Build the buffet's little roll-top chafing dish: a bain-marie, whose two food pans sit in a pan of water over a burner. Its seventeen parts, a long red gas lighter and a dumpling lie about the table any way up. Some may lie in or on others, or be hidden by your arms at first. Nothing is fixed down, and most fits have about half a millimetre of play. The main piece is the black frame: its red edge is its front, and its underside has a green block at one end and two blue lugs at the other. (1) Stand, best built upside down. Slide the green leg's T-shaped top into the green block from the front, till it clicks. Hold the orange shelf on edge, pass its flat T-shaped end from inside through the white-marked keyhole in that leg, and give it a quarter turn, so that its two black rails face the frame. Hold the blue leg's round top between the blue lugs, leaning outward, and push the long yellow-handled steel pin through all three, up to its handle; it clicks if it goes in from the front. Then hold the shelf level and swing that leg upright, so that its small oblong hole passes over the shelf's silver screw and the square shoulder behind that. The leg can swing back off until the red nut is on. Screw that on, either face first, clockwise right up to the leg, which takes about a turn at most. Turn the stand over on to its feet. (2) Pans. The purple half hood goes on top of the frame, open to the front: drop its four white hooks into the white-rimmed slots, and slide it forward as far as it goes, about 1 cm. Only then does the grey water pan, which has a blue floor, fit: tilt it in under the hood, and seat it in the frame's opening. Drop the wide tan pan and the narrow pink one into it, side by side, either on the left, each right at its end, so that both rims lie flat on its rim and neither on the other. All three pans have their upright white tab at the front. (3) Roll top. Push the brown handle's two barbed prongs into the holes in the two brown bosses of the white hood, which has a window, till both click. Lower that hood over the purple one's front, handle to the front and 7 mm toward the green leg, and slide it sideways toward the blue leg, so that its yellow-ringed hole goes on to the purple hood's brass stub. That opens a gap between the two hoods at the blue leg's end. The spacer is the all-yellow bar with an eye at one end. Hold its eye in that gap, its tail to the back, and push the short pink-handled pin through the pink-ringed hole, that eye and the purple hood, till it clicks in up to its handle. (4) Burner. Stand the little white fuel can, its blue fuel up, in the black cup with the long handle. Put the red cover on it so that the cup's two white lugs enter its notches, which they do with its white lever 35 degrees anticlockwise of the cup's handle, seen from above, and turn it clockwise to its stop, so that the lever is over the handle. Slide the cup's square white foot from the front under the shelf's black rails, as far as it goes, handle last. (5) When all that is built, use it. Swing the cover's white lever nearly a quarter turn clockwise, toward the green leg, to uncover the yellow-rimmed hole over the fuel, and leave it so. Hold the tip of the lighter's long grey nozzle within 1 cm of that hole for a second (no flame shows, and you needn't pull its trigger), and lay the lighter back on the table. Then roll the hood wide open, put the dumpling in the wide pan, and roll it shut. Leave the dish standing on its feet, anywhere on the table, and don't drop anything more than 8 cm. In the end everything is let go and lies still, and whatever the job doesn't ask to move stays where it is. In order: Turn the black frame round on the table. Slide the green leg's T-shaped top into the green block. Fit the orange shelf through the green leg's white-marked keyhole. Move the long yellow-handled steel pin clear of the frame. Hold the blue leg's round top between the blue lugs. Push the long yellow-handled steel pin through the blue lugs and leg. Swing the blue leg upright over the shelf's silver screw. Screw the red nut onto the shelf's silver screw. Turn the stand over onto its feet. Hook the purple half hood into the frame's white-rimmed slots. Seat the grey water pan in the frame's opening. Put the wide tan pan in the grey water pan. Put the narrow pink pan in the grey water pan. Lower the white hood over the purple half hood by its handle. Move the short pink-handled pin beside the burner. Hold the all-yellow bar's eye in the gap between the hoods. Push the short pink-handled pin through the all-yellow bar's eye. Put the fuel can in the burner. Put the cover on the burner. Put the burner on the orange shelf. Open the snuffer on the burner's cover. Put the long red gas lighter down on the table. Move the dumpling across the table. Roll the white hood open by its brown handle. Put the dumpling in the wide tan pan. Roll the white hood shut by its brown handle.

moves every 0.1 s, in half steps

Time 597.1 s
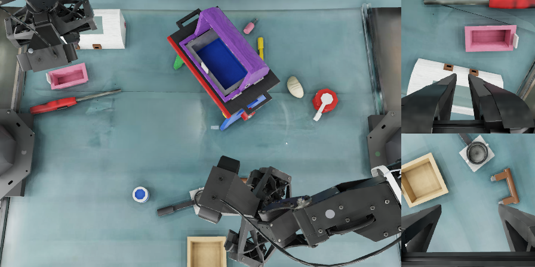C576 R515663254465593510539504592064 L432663336500600503403501478012

R525502566515522510500
R527504573516524511500
R524504563516522509500
R523508568516522509500
